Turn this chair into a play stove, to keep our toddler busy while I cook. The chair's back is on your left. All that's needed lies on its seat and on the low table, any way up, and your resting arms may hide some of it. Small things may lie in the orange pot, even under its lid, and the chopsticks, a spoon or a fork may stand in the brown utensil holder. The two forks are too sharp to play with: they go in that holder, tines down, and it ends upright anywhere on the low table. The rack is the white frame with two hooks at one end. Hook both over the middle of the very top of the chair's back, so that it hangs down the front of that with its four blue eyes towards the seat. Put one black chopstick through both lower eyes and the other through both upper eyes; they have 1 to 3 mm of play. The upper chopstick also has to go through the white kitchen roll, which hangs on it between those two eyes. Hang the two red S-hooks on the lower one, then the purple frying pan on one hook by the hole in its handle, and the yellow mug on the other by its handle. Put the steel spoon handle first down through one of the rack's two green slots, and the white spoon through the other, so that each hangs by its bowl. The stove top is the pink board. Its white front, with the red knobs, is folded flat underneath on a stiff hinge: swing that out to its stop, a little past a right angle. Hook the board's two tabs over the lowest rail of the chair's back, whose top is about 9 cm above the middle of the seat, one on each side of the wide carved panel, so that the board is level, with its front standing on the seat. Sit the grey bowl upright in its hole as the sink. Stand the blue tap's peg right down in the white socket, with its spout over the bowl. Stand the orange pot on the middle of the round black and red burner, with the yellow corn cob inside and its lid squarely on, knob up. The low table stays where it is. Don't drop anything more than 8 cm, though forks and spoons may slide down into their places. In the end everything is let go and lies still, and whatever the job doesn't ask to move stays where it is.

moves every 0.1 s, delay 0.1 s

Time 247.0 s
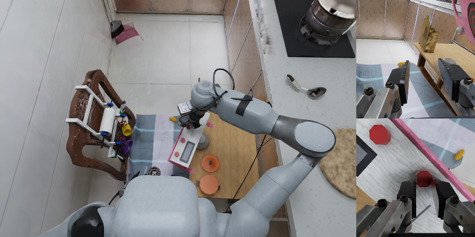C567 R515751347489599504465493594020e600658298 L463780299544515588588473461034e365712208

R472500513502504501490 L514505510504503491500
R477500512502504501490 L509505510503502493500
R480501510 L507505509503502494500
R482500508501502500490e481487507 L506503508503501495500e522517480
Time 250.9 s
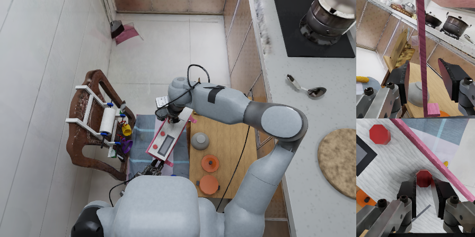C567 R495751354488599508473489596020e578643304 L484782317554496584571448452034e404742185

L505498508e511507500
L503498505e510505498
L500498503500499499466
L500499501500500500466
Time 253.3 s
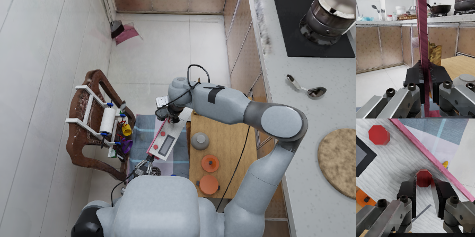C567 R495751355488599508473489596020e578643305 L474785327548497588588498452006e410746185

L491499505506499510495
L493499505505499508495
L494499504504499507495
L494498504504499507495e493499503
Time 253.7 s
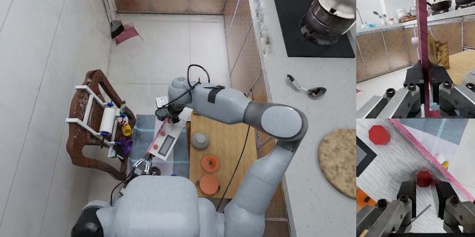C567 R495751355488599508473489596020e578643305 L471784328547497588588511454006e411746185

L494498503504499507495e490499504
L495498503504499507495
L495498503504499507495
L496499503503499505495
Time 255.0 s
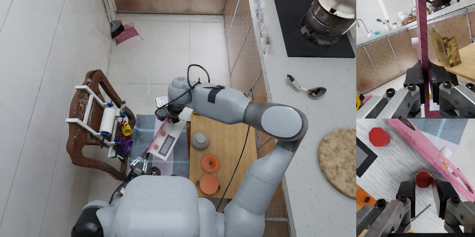C567 R495751355488599508474489596028e578643304 L467784330545497589586527457006e408746186

R500500500500500500506 L500497500
L500497500
L500498500
L500498500
L500498500
R502490499 L499502499501499503495
R504478498 L499507498503498507495
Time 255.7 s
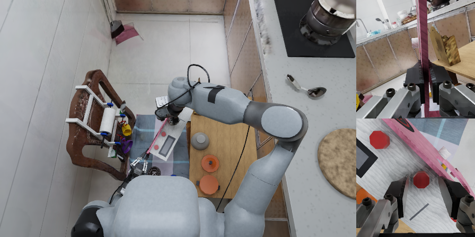C567 R495751354488599508474489596039e578643304 L468784330546497589586528457006e408746186

R512489499501507502500 L496514497504496512495
R519507499500514503500e514494487 L494519495505496515495e501499498
R524525495498517502506e514499491 L493520495504496516495e495498500
R526531497499516501506 L496520494504496516495
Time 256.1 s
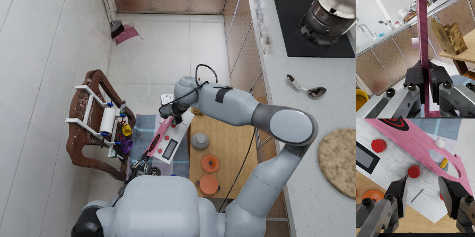C567 R499749354485598510487488598040e582641300 L466789329542500591581546463006e411746185

R518524496499511501500 L498512496503497509495
R517526494498511502505e508504498 L496513496503497509495e493499503
R517528497499514503500e507502497 L495515496504497514495e490499505
R520524497499511500500 L499513496503498510495
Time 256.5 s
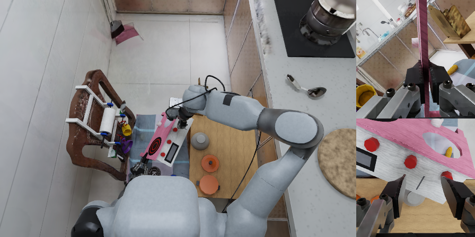C567 R506758354484598512506489599046e587643299 L465795327538502593572562469006e411746185

R518524496498511501500 L499512497503497509495
R518528497499514502500 L496515497504496513495e501502502
R517525495498511501500e503501499 L497512497503497510495e496501504
R517525493498510501507e501500499 L498512496503498510495
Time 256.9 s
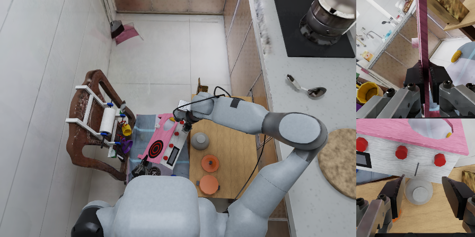C567 R514768354484598514525490596048e591647299 L464801325534504594562574475006e411747185

R520526499500514502507 L497514496505497513495
R518524496499511501505 L497513497503497510495
R516525494498511502505e501504501 L497513497503497510495e498503505
R517528497499514502500e500503502 L496514497505497513495e497504506
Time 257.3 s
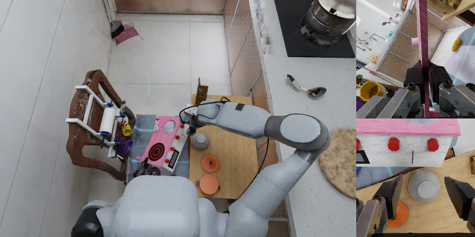C567 R520776354483597516540492591055e594649299 L463806324530505595550585480006e412748186

R520524496498510500500 L498512497503498510495
R517524494498510501505 L498513497503498510495
R519528497499515503500e502507503 L497513497505497514495
R517525494498511502500e494499505 L497513497504497510495
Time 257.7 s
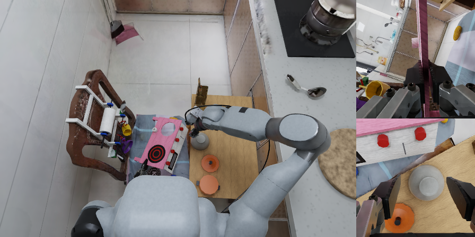C567 R526785355483597518556494583060e595651299 L462810322526504596534593487006e412749187

R520525494498510500500 L497512496504497510495e497505507
R519527498499514501500 L496514497505497514495e496506510
R517524496499512501500 L499512496503498510495
R517524496499511502507 L499512496503498509495
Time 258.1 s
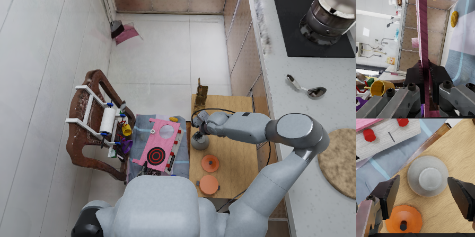C567 R533795354484597519570497572061e595655300 L460816321522503598519598493006e412751190

R517524498499512502507e503511503 L498512497504497511495
R518525496498511501505e501511504 L497513497504497511495e499507509
R514518498499508500500 L494512498503495508495e500507509
R510514499499507501500 L492512499502495507495
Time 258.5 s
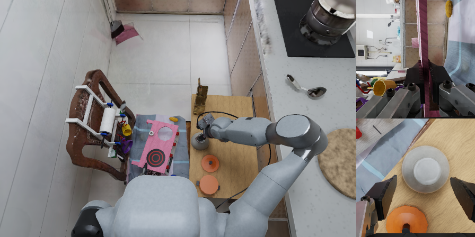C567 R538803353485597521579500561067e597659301 L459821319517501599505600498006e414753191

R510512498499506501500 L492511499502494506495
R508510498500505500500 L493508499502495505495
R506506498 L496504500501497502495e497503506
R503503497 L495502501501497501495e493502507
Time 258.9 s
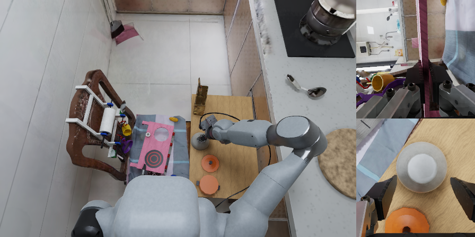C567 R541806354485596522584501555067e599662301 L456825319510501599498600499006e417756193

R501502498 L496501502501498500495
R501502498 L496502501500497500495
R501502498 L495502501501496500495
R501501498 L494502501501496500495
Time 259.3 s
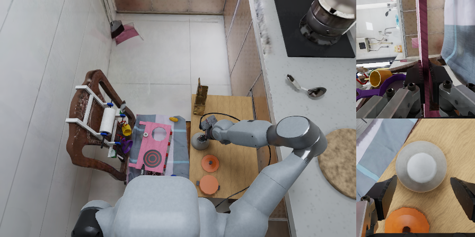C567 R541807353485596522584501554067e599662301 L455826319507501600498600499006e415756195

R501501498 L493502501500497501495e497502505
R501501498 L495500501e494501505
R501501498 L501498501
R501501498 L502497501
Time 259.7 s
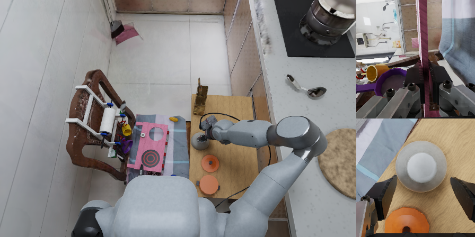C567 R541807353485596522584501554067e599662301 L452827319503502600497600498006e415757195

L500497501
L500497500
L500497500
hold
hold
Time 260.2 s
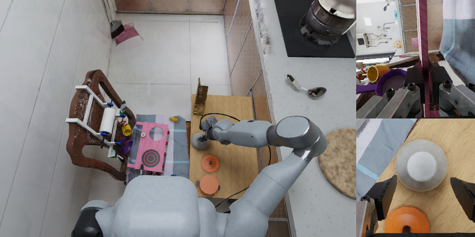C567 R542807353485597522584501554068e599662301 L453827319503501600497600499006e415757196

hold
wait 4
L493500501500499499495
L486500503500498498495
L480501504500497499495
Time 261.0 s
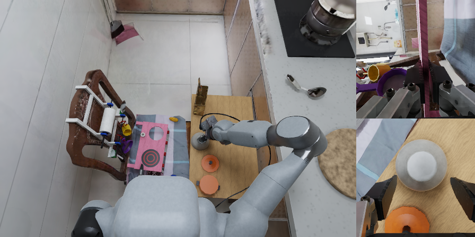C567 R542807353485597522584501554068e599662301 L452827319502501600498600499006e415757196

L479501503501498499495
L479501502500498499495e488499505
L479503502499497500495e488499505
L484501503500497500495
